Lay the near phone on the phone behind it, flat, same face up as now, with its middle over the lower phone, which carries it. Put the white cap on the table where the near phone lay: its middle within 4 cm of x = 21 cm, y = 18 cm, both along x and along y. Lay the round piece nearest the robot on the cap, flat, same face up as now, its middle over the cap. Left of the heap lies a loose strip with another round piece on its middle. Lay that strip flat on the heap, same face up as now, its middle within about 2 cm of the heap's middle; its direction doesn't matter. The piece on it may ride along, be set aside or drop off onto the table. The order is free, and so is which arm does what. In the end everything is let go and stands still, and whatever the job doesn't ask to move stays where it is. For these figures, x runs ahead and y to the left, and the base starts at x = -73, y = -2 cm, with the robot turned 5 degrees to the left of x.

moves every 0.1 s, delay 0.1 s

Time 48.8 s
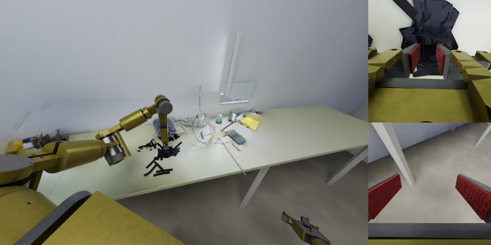C534 R656712324532567567591496460083e601645194 L470652396500600499509499400029e413591357 E524534

L485446501501500500521
L480447500501500500517
L487470500501500500512
L497492501
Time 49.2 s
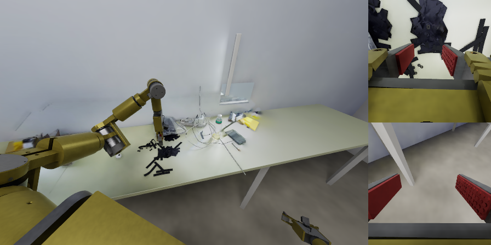C534 R656712324532567567591496460083e601645194 L464632396500600501509501400049e411584359 E524534

hold
hold
hold
hold
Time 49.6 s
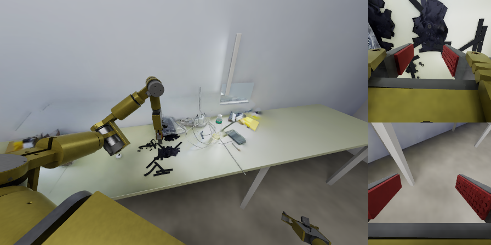C534 R656712324532567567591496460083e601645194 L464632396500600501509501400049e411583359 E524534

hold
hold
hold
hold
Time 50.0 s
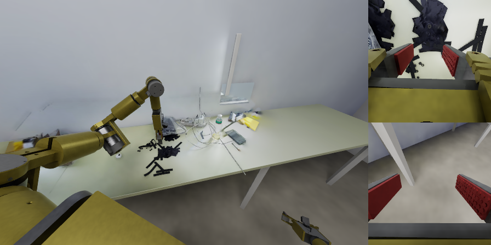C534 R656712324532567567591496460083e601645194 L464632396500600501509501400049e411583359 E524534

hold
hold
hold
hold
